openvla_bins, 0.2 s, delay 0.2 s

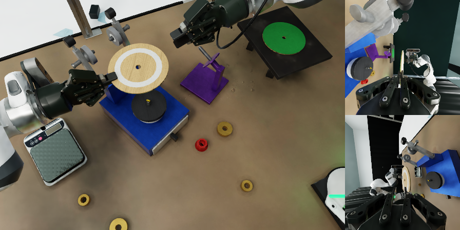R 12 -180 565, -87 49 7, 25 32 91, 30. L -146 -90 581, 90 -39 19, 0 -43 -90, 5. Camera 788, 0 -43 -90

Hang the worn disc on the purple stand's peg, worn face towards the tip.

129 131 142 121 116 133 85 128 128 128 128 128 128 1
